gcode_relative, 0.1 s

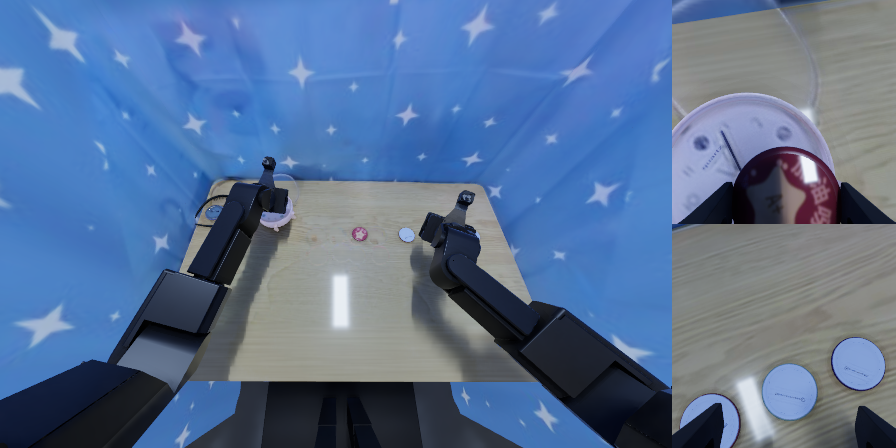R 501 -266 107, 64 -30 -71, -42 -91 0, 62. L 604 196 91, 56 -10 -82, -18 -98 0, 50. Base. Camera 218 27 613, 50 -1 -87, -1 -100 1

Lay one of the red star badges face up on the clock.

T1 G91 G1 X0.0 Y0.0 Z0.0 A0.0 B0.0 C0.0 S62.7
T2 G91 G1 X2.4 Y1.1 Z-1.7 A0.0 B-0.1 C0.0 S7.7
